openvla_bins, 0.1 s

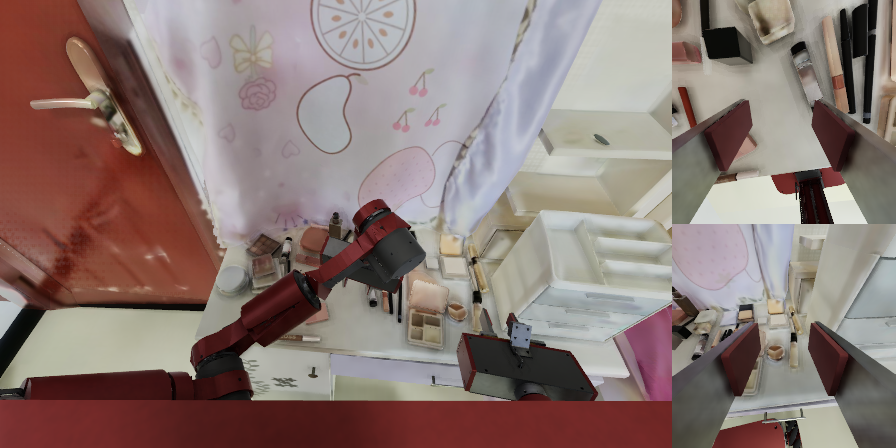R 287 171 566, 17 -41 90, 98 14 -12, 40. L 49 137 721, -2 52 85, 94 29 -16, 51. Base. Head 0 50. Camera 708, 0 -65 -76

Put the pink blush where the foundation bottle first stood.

128 128 128 128 128 128 108 121 132 128 124 139 146 143 128 128 128 128 128
